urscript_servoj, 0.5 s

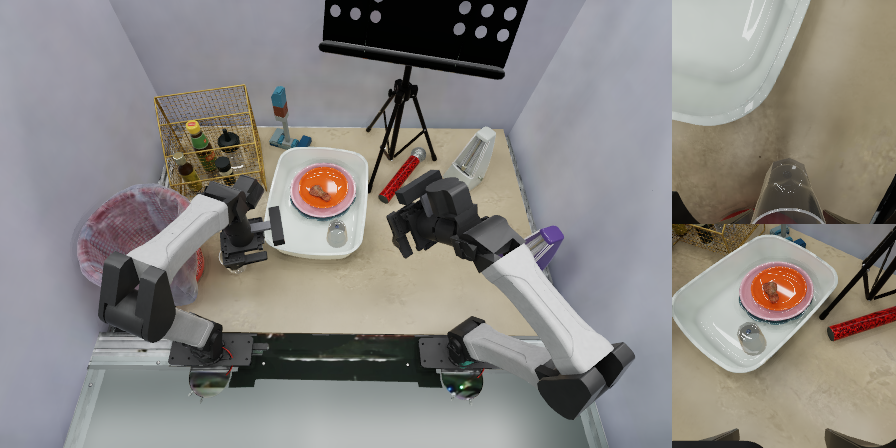R joints 32 58 64 -51 -3 -3, 215 -163 223, 57 42 -71, 59 -81 0, 74. L joints -21 83 62 -69 1 57, 212 263 104, -1 -1 -100, -98 -22 1, 58. Camera -169 -5 954, 49 1 -87, 1 -100 0
servoj([0.5618, 1.0138, 1.1108, -0.8863, -0.0467, -0.0481]) # right
rq_move(0) # right
servoj([-0.3588, 1.4502, 1.0773, -1.2027, 0.0117, 0.9950]) # left
rq_move(55) # left

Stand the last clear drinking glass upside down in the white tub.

servoj([0.4944, 0.9819, 1.0613, -0.8185, -0.2019, -0.0067]) # right
servoj([-0.3705, 1.2877, 1.1640, -1.2108, 0.2776, 0.8896]) # left
rq_move(193) # left
